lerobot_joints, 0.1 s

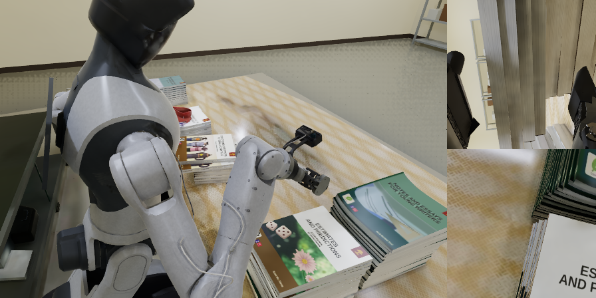R joints -69 -48 83 -136 -57 25 80, 454 -241 317, 81 11 -57, 16 -99 3, 121. L joints -44 52 76 -89 133 42 47, 225 382 105, 83 -54 -12, -10 6 -99, 67. Camera -58 -752 853, 35 76 -54, 91 -42 0
{"right_j1.pos": -68.8, "right_j2.pos": -48.2, "right_j3.pos": 82.9, "right_j4.pos": -135.9, "right_j5.pos": -56.9, "right_j6.pos": 24.7, "right_j7.pos": 79.6, "right_grip.pos": 100, "left_j1.pos": -43.8, "left_j2.pos": 51.7, "left_j3.pos": 76.0, "left_j4.pos": -88.8, "left_j5.pos": 133.4, "left_j6.pos": 42.0, "left_j7.pos": 46.6, "left_grip.pos": 55}

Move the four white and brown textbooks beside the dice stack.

{"right_j1.pos": -68.8, "right_j2.pos": -48.2, "right_j3.pos": 82.9, "right_j4.pos": -135.9, "right_j5.pos": -56.9, "right_j6.pos": 24.7, "right_j7.pos": 79.6, "right_grip.pos": 100, "left_j1.pos": -49.2, "left_j2.pos": 52.8, "left_j3.pos": 79.1, "left_j4.pos": -87.5, "left_j5.pos": 134.2, "left_j6.pos": 42.1, "left_j7.pos": 46.1, "left_grip.pos": 55}
